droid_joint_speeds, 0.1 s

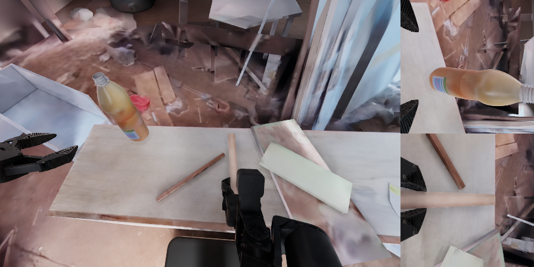R joints 6 -28 47 -132 -53 33 -72, 323 -51 47, 71 0 -70, 0 -100 0, 27. L joints 17 20 46 -132 -3 55 -70, 381 439 190, 76 -32 -56, -37 -93 1, 95. Camera 170 24 560, 55 8 -83, 7 -100 -6

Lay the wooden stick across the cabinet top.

[-0.01, 0.01, 0.00, 0.01, 0.00, 0.01, -0.01, 1.00, 0.00, 0.00, 0.00, 0.00, 0.00, 0.00, 0.00, 0.00]
